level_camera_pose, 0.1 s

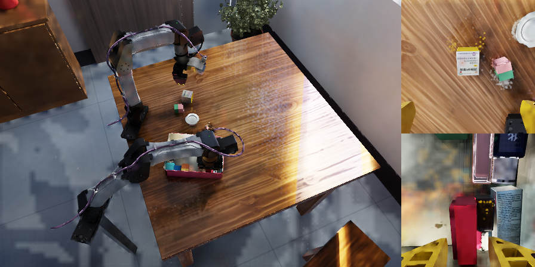R 31 1033 506, 2 98 17, 100 0 -8, 31. L -74 911 908, 9 100 -2, -24 0 -97, 93. Camera 1084, -1 84 54, 100 1 0
R508758376502598517600500492031 L482728477509600498476500403093

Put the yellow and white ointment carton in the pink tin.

R505744373505598518599498484030
